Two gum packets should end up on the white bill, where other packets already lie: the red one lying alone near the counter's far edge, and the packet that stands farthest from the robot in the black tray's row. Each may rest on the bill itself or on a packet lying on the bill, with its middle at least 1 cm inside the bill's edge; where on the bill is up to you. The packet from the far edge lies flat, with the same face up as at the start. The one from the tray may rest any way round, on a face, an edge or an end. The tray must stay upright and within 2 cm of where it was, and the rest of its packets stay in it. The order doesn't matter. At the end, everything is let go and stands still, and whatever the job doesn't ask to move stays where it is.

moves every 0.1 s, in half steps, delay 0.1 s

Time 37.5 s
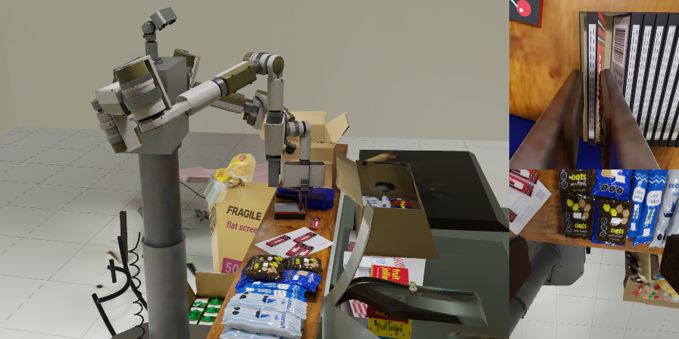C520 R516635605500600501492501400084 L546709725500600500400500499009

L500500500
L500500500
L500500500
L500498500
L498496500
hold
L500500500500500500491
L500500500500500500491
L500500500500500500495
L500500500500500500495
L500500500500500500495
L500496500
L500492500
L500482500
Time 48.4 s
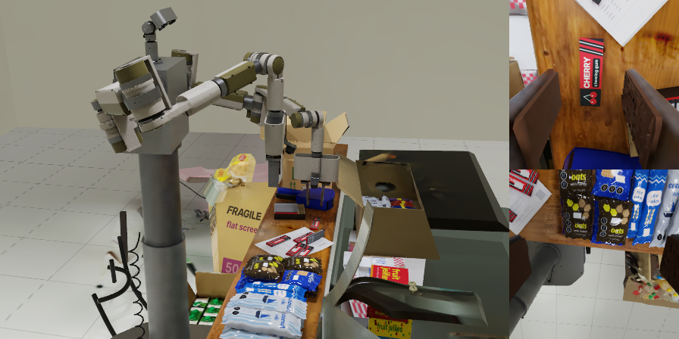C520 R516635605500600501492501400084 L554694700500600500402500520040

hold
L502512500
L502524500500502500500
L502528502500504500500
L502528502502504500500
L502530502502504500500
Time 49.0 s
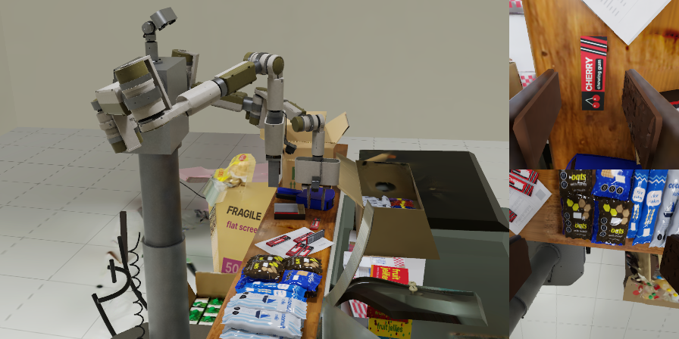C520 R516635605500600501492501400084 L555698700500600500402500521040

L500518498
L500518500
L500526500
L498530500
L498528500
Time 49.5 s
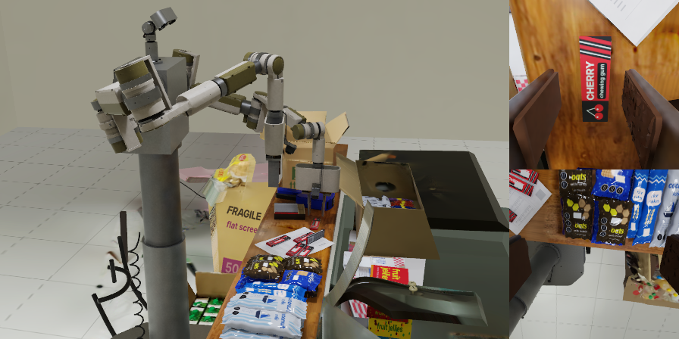C520 R516635605500600501492501400084 L556705700500600500403500523040

L500524500
L500526500
L500528500
L498524498
L498518500
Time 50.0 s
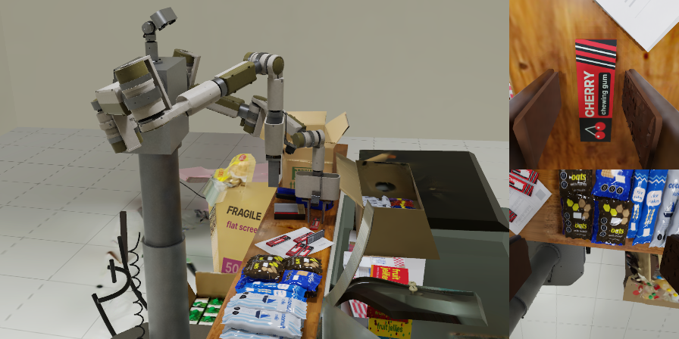C520 R516635605500600501492501400084 L556711700500600500403500523040

L498518500
L500516500
L500512500
L500506500500500500479
L500502500500500500479
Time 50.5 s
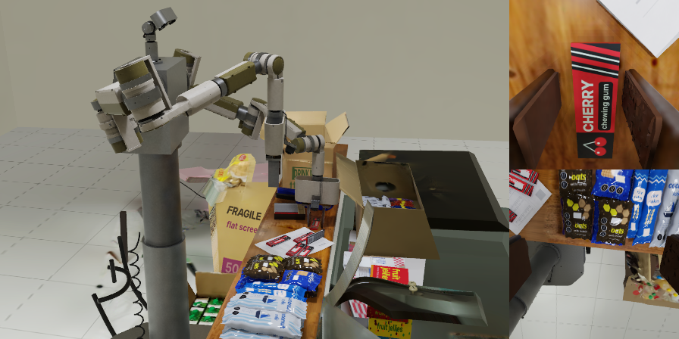C520 R516635605500600501492501400084 L556715700500600500403500523033

L500500500500500500492
L498500500500500500493
L500500500500500500493
L500500500500500500493
L500488500
L500476500
L500452500
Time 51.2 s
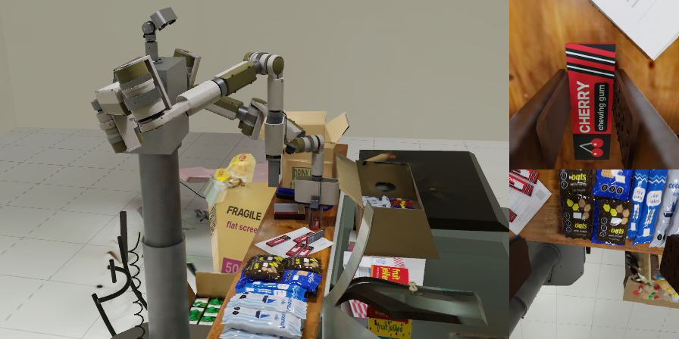C520 R516635605500600501492501400084 L555714700500600500403500523026

L500432500
L504456500
L504488500
hold
hold
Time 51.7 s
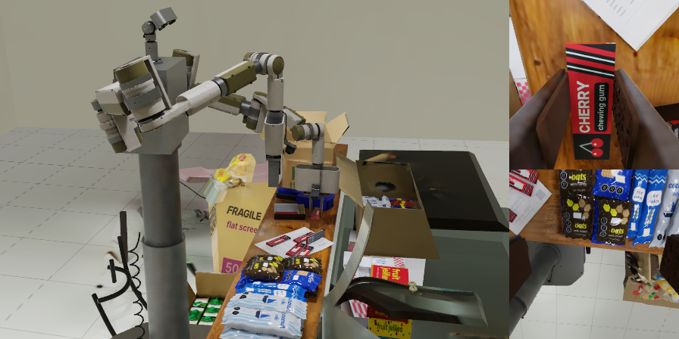C520 R516635605500600501492501400084 L556704699500600500403500524026

hold
L490500492500510500504
L482500484500518500500
L478500482500522500490
L486500488500514500490
L486500486500514500504
L480500482500520500500
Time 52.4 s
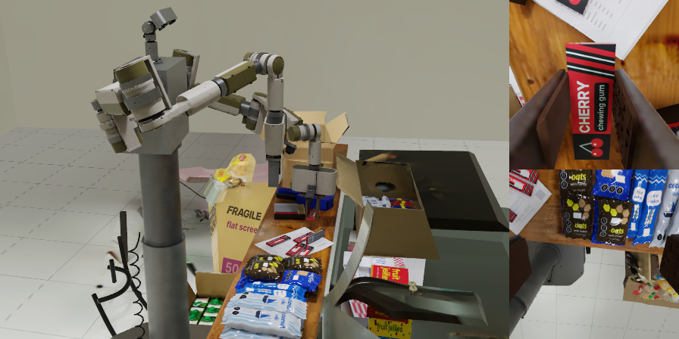C520 R516635605500600501492501400084 L552704697500600500407500536026

L478500480500520500500
L486500488500514500500
L486500488500514500500
L480500482500518500500
L476500480500522500490
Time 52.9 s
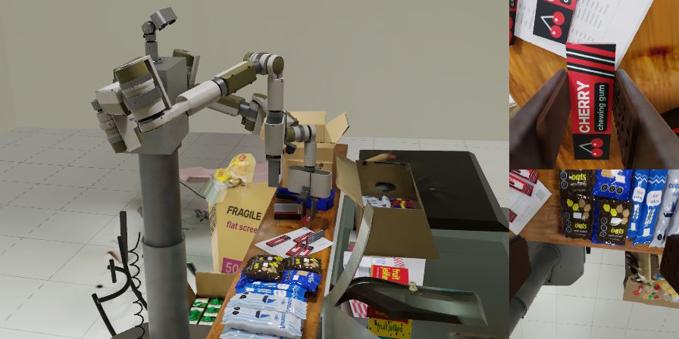C520 R516635605500600501492501400084 L548704693500600500414500551026

L486500486500514500490
L486500486500514500504
L480500482500520500500
L478500482500520500490
L484500488500514500490
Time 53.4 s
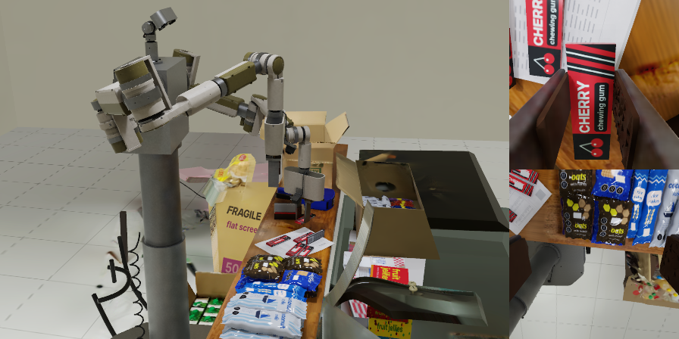C520 R516635605500600501492501400084 L543705689500600500424500565026

L486504488500514500504
L484510484500516500500
L480512482500518500490
L486508488500512500490
L492514494500504500504
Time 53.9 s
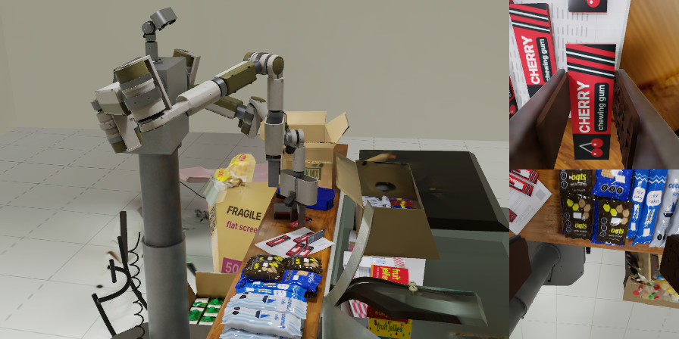C520 R516635605500600501492501400084 L538706685500600500434500575026

L496524496
L496526496500500502490
L496524498
L498522498500500500504
L498518498
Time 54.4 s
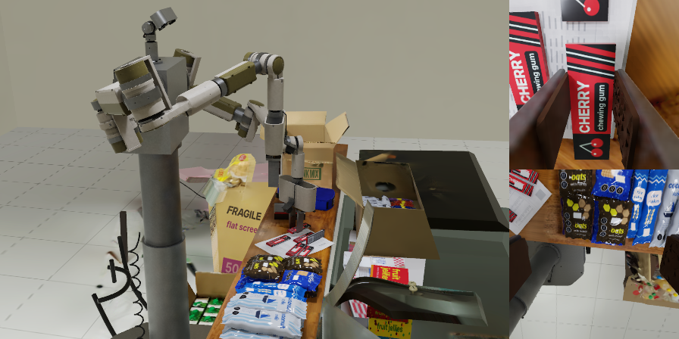C520 R516635605500600501492501400084 L537712684499600500434500576026

L498514500500500500490
L500506500500500500514
L500502500500500500508
hold
hold
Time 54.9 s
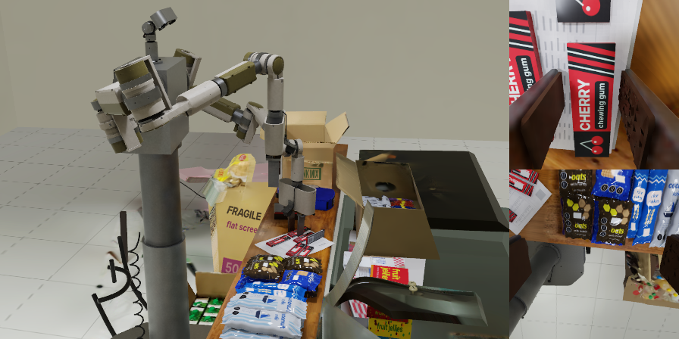C520 R516635605500600501492501400084 L537714684500600500434500575035

hold
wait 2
L500474500
L500448500
L506428498500500498540
L508418498500500500540
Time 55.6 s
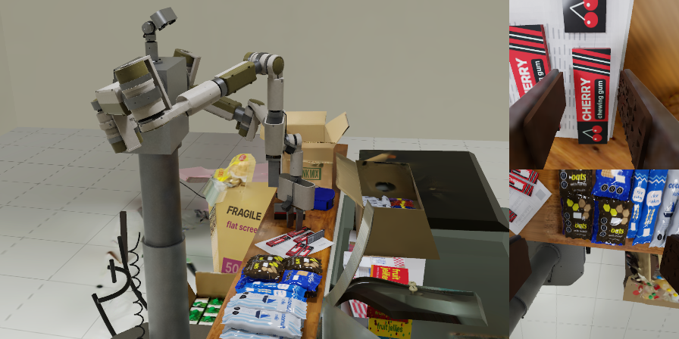C520 R516635605500600501492501400084 L536707683499600500435500576044

L508414496498500500529
L512412498498500498510
L514412498
L512412496
L508448498
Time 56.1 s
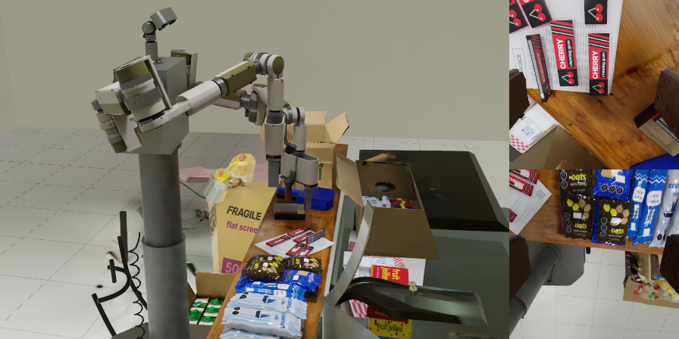C520 R516635605500600501492501400084 L538685683500600499435500576083

L504486500
hold
hold
hold
hold
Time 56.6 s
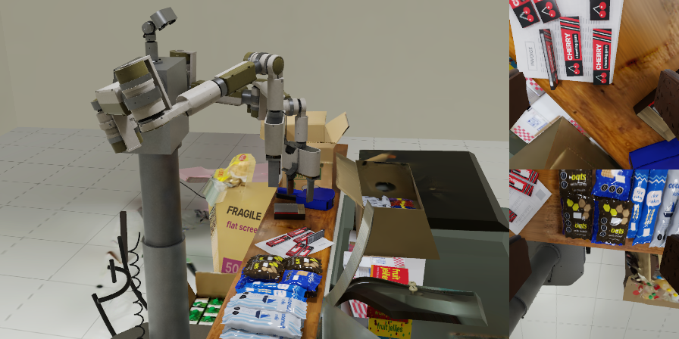C520 R516635605500600501492501400084 L540680683500600499435501576083

hold
hold
hold
hold
hold
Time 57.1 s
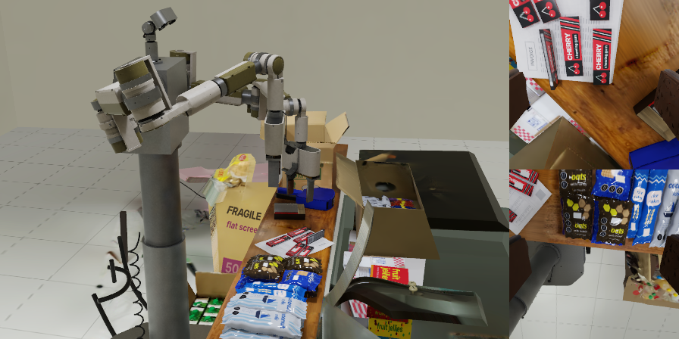C520 R516635605500600501492501400084 L540680683500600499435501576083

hold
hold
hold
hold
hold
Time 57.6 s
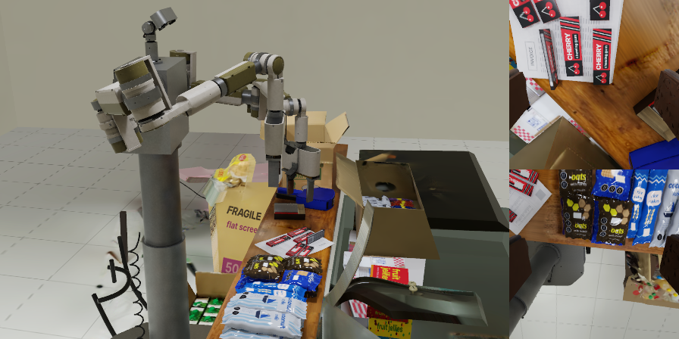C520 R516635605500600501492501400084 L540680683500600499435501576083

done
